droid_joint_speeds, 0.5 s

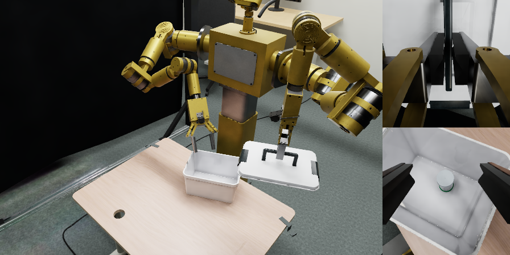R joints -29 92 32 -100 36 94 39, 345 93 200, 35 53 -77, 80 -59 -5, 67. L joints -38 47 -5 -80 -115 125 3, 407 445 414, 0 -1 -100, -90 -44 0, 7. Camera 1126 716 1000, -61 -55 -56, -67 74 0

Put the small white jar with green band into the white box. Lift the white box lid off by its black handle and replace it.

[0.05, -0.50, 0.14, -0.43, 0.47, -0.22, -0.26, 0.12, 0.00, 0.00, 0.00, 0.00, 0.00, 0.00, 0.00, 1.00]
